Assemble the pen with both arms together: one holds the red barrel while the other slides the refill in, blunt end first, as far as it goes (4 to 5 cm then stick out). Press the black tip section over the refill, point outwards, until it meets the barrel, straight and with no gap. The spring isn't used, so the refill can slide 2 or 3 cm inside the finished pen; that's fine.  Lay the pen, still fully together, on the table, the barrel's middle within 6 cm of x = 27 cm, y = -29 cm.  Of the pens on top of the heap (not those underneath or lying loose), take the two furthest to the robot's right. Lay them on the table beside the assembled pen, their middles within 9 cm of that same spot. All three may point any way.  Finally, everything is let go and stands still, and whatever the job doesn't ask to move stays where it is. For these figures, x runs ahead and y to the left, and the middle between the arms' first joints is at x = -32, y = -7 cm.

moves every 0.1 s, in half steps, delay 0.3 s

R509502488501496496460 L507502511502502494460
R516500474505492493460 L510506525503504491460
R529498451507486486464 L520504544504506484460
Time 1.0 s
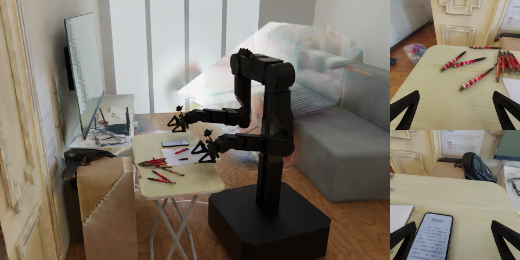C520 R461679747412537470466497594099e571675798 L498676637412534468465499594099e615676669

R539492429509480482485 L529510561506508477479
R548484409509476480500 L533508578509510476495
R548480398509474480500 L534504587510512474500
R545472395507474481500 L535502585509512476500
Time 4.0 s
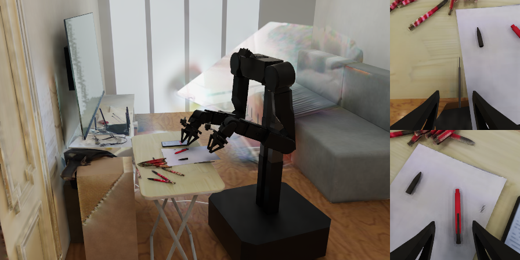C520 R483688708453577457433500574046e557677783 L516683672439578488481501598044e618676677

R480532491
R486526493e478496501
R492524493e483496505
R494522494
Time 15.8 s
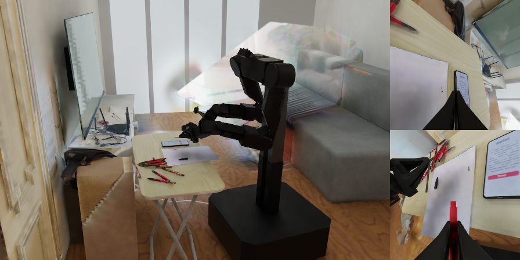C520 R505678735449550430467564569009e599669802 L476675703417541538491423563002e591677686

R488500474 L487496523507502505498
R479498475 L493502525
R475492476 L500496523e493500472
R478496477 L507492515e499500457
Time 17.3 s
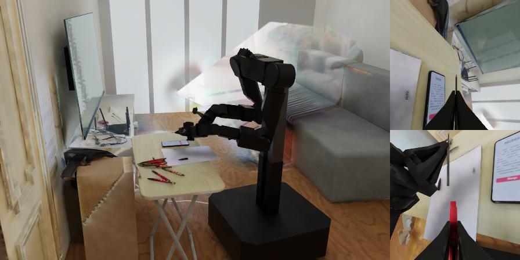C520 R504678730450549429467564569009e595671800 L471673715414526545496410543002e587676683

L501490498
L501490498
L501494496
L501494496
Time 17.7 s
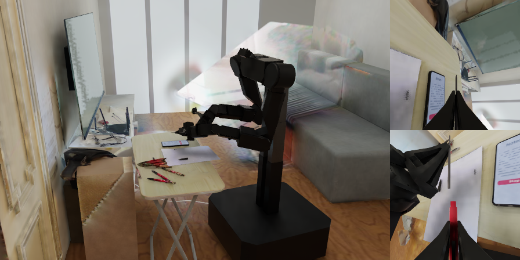C520 R503678730450549429466564569009e594671800 L471673715414525545496410543002e587676683

L501494498
L501494498
L501494498
L501494496
L501496496
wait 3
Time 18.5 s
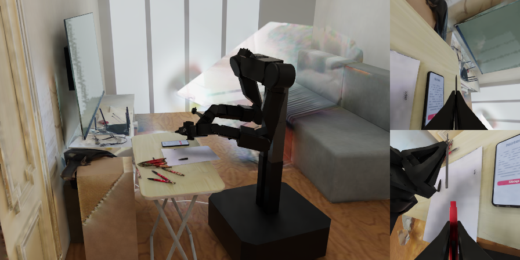C520 R502678730450549429466564569009e594671800 L471672715414525545497410543002e587676683

hold
hold
hold
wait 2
R497498497
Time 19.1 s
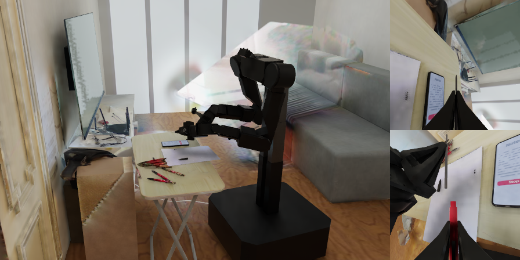C520 R502678730450549429466564569009e593671800 L471672715414525545497410544002e587676683

R494496494
R491494490
R491494490
R491496488
R493496489
R494496487
R494496487e484504498
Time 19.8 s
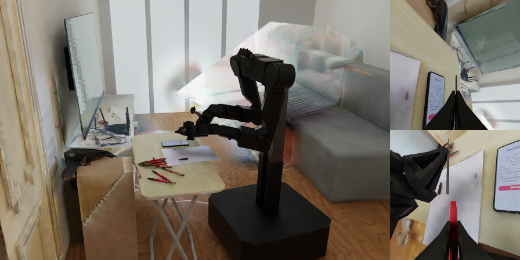C520 R500677729449549429465563569009e591672799 L471672714414525545497410544002e587676683

R495496490e487502500
R501496492
hold
hold
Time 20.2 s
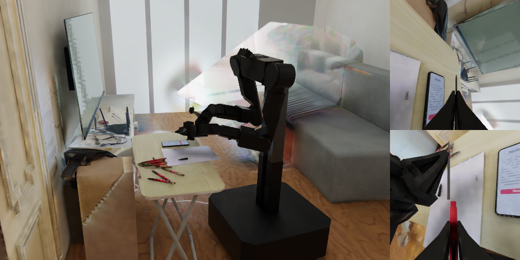C520 R499676727449549429466564569009e589673798 L471672714414525545497410544002e587676683

hold
R499500497
R493500495
R490498492
R489498490
R490498488
R490500488
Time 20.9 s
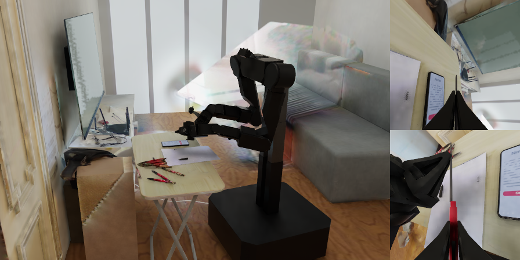C520 R498676726449549429466564569009e587674798 L471672714414525545497410544002e587676683

R495500490
R498500493
R498498495e493500502
R497498497e493500502
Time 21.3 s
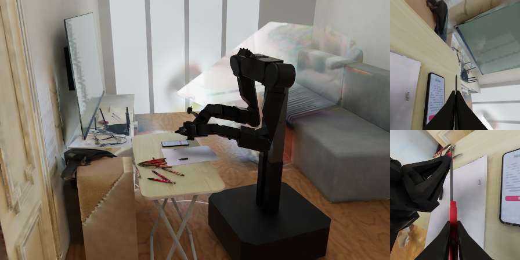C520 R496676725450550429465564569009e585674797 L471672714414525544497410544002e587676683

R498496495
R496496499
R496496499
R496496499
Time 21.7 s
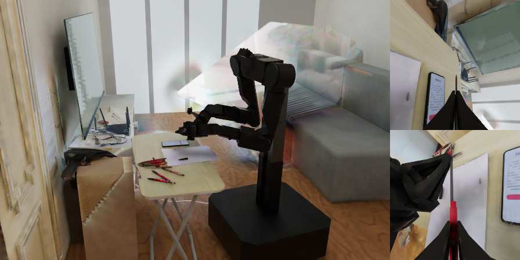C520 R496676724450550429466564569009e584674797 L471672714414525544497410544002e587676682

R496496499
R496496499
R496496499
R496496499
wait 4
R501500498
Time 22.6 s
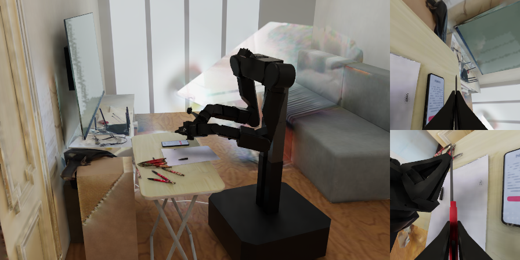C520 R496676724450550429466564569009e584674796 L471672714414524544497410544002e587676682

R503498497
R505496493
R507494492
R507492492
R507494492
R506496494
R506496494e499500502
R506496496
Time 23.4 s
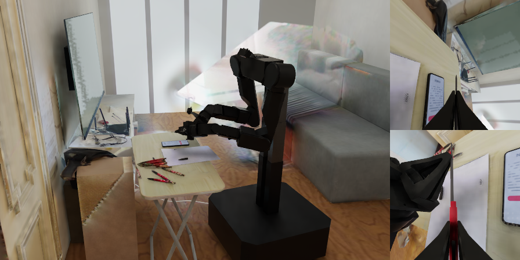C520 R496676724450550430466563569009e584674796 L471672714414524544497410544002e587676682

R506494496
R505494498
R505494498
R505494498
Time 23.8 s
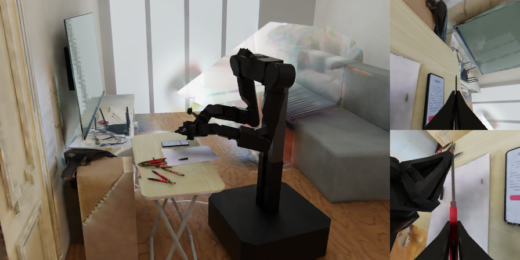C520 R496676723450550430467564569009e583675796 L471672714414524544497410544002e587676682

R505494498
R505494498
R505494498
R504494499
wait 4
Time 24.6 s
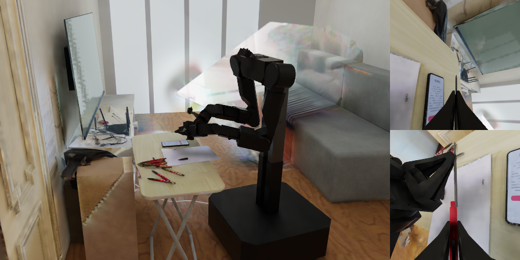C520 R496675723450550429466564569009e584674796 L471672714414524544497410544002e587676682

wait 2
R502504501
R502504501
R502504501
R502504501
R502504501
R502504501
R502504501
hold
R511504504
R523506508
R530510528
R531514539
R522516546
R507510539
R511508529
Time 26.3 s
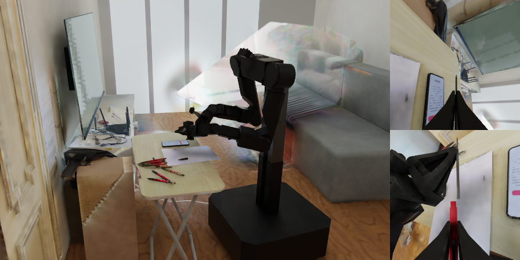C520 R500676724450549428465565568009e587673798 L471672714414524544497410544002e587676682

R512504526
R512508530
R508506524
R500502511
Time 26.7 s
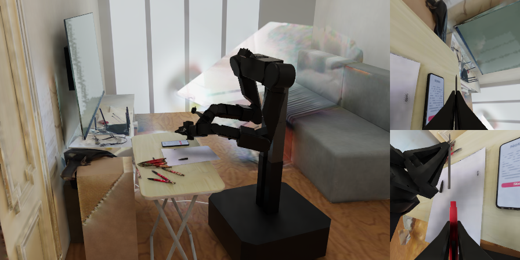C520 R502677729450549428465564568009e591671803 L471672714414524544497410544002e587676682

R496500501
R496500501
R493500495
R488500493
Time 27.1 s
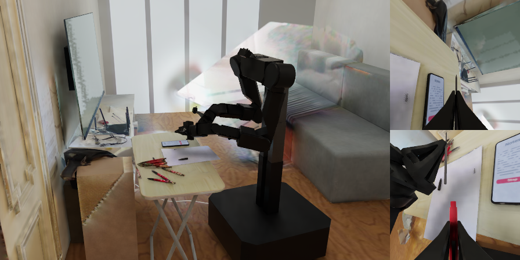C520 R504677731450549429466564569009e593670805 L471672714414524544497410544002e587676682

R489498494
R490496492
R495498496
R495500496
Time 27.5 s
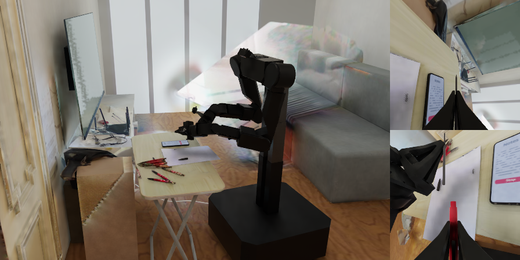C520 R503677731450550429466564569009e592670805 L471672714414524544497410544002e587676682

R495498496
R495498496
R495498496
R495500496
R495500496
R495498496
R495498496
R495498496
R497498497
R497498497
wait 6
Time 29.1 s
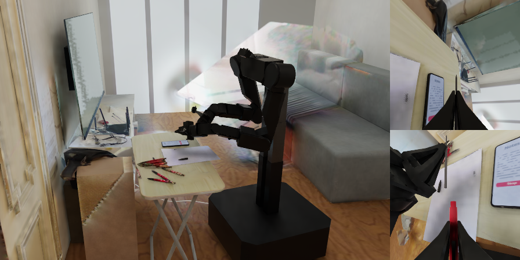C520 R502677730449549429466564569009e591671804 L471672714414524544497410544002e587676682

hold
R495500496
R493500491
R491498488
R491500488
R491502490
R490502492
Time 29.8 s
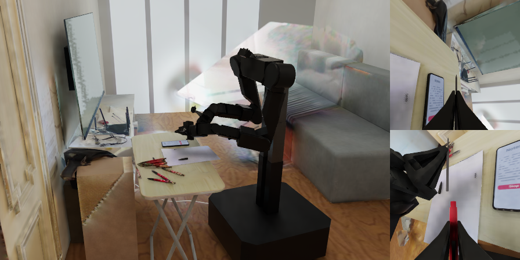C520 R501676729449549429465563569009e590671803 L471672714414524544497410544002e587676682

R491502490
R491502490
R496502492
hold
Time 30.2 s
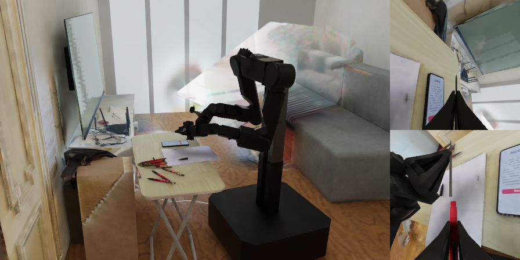C520 R499675727449549429465564569009e587673801 L471672714414524544497410544002e587676682

R501506503
R501506503
R501506503
R501506503
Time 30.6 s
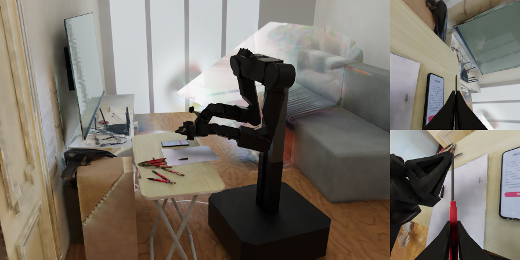C520 R498675726449549429465564569009e586673800 L471672714414524544497410544002e587676682

R501506503
R501504503
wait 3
R496502499
R494500494
R489500490
R486496486
R488496485
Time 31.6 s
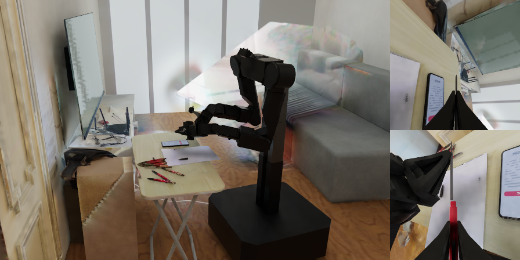C520 R498676726449549429466564569009e586673800 L471672714414524544497410544002e587676682

R488498487
R493498489
R496496494
R498496495
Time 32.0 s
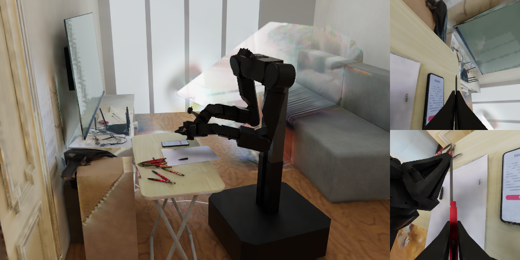C520 R496676724449549429466564569009e584674798 L471672714414524544497410544002e587676682

R498496495
R498496495
R498496495
R498496495
R497496497
R496496499
R496496499
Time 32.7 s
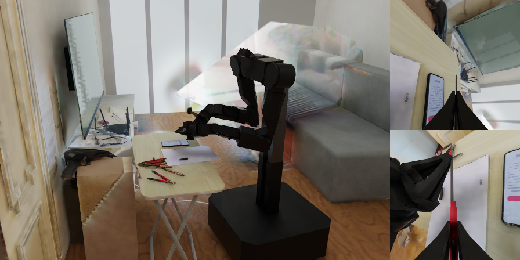C520 R496676724449550429466564569009e583674798 L471672714414524544497410544002e587676682

hold
hold
hold
L499500502
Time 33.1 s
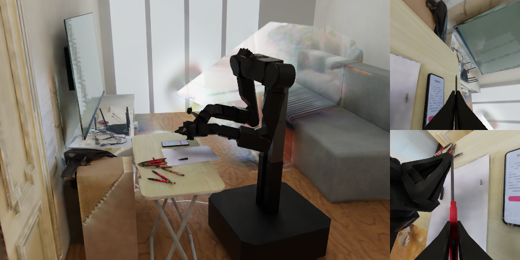C520 R496676723450550429466564569009e583674797 L471672714414524544497410544002e587676682

L499502504
L499504504e493498468
L499504504e490496458
R506504500 L499508502494504500498
R506504500 L494502498
R506504502 L494504498
R506504502 L495504496e492498480
R506504502 L497506497e494498481
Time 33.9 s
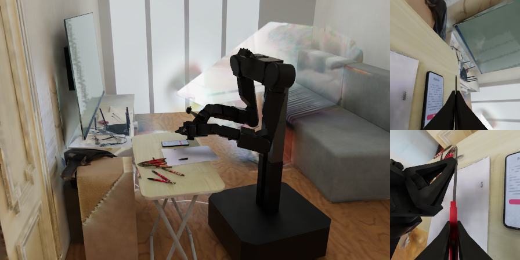C520 R495675723449549429466564569009e582675797 L471672715414524545497410543002e586676678

R506504502 L497506497
R506504502 L497504497
R506504502 L497504497
R504504501 L497504497
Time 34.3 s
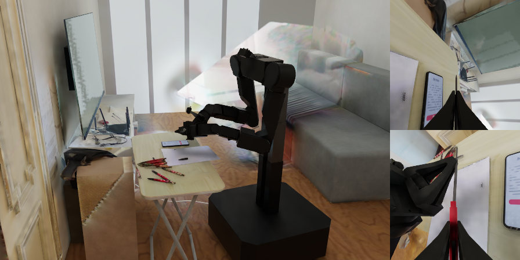C520 R495675723449549429466564569009e582675797 L471672715414524545498410543002e586676676

R504504501 L497504497
R504504501 L497504497
R504504501 L497504497
R504504501 L499504497
R504504501 L499504497
R504504501 L501504498
R504504501 L501504498
L501504498
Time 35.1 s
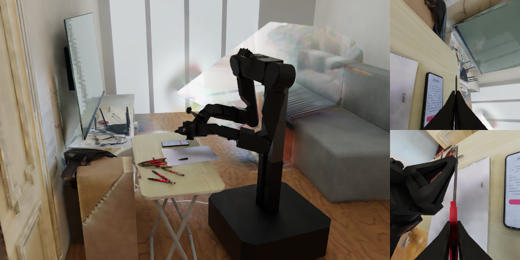C520 R495675723449549429466564569009e582675797 L470672715414524545498410543002e585676676

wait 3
R496498499 L506502500
R494498500 L510502502
R492498499 L516500504
R490496498 L518496504501498503498e513500481
R490494498 L518498502e513500477
R490496498 L522500504499498502498
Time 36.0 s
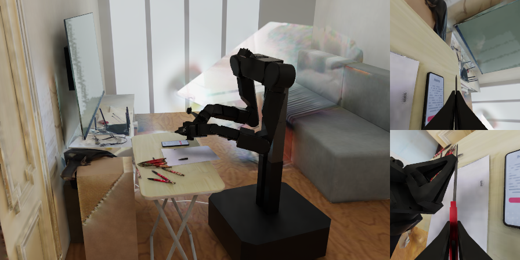C520 R495676723449550429466564569009e583675797 L470673715414524545497410544002e585676675

R490494498 L519494505
R490494498 L522494510501498503498
R490494498 L521492508501496504498e516502491
R490494498 L521492508501496504498e516502486
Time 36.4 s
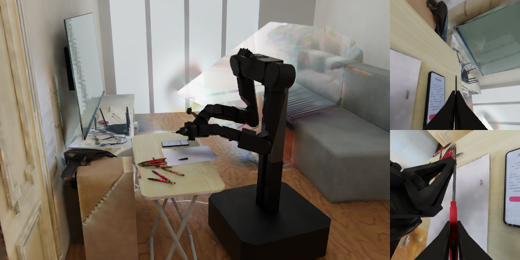C520 R496676723450550429466564569009e582675797 L472673715413524543497410544002e587676672

R490494498 L521494508
R490494498 L521492508503498503498
R490494498 L521494508
R492494499 L520496509e515502495
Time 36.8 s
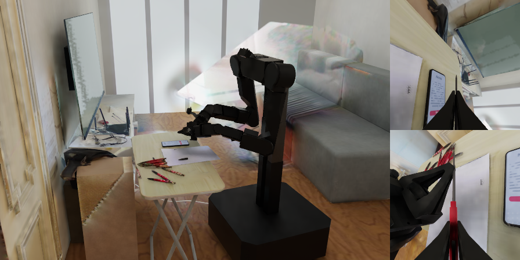C520 R496676723450550429466564569009e582675797 L475673716411523540497411545002e589676671

R494496500 L518494509e510500489
R496496501 L521494508
R496496501 L519494507
R497496501 L521494508
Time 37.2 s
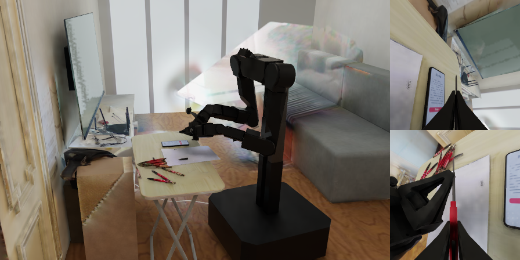C520 R495676723450550429466564569009e582675797 L477673716410522539497410544002e591676671

L523496508
L519496507
L519496507e512500491
L521496508e512500490
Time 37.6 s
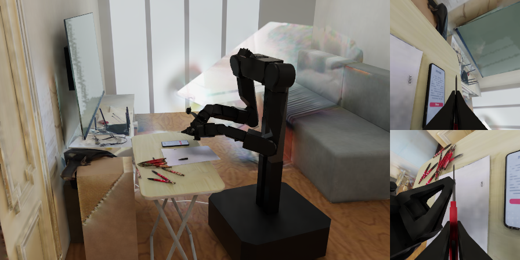C520 R495676723450550429466564569009e582675797 L480673717411522539498410544002e593676670

L520496509
L518496509
L523496508
L519496507
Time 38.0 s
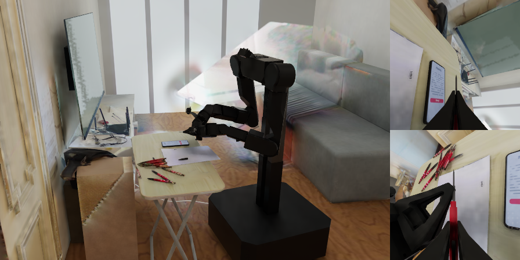C520 R495676723450550429466564569009e582675797 L482674718411522539498410545002e594676669

L512496507
L507494505
L507494505
L507494505
